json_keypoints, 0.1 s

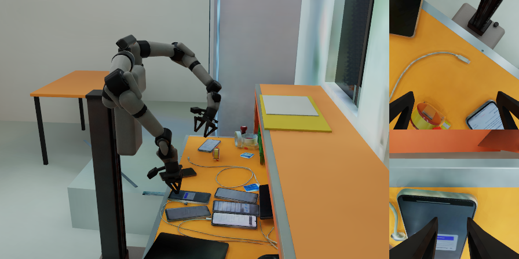R 263 -307 23, 19 0 -98, 1 100 0, 32. L 329 81 140, -41 -30 -86, -59 81 0, 89. Camera 482 -1755 828, -9 93 -34, 100 10 0
{"right": {"points": [240.5, -306.8, 141.3, 263.1, -332.5, 23.4, 263.7, -280.8, 23.6]}, "left": {"points": [378.5, 117.1, 243.2, 296.9, 125.0, 139.9, 361.7, 37.1, 139.7]}}

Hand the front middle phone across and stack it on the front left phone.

{"right": {"points": [240.1, -317.4, 152.6, 254.8, -366.7, 34.7, 266.7, -274.6, 34.2]}, "left": {"points": [378.5, 117.2, 243.1, 296.6, 125.4, 139.9, 362.0, 36.9, 139.7]}}
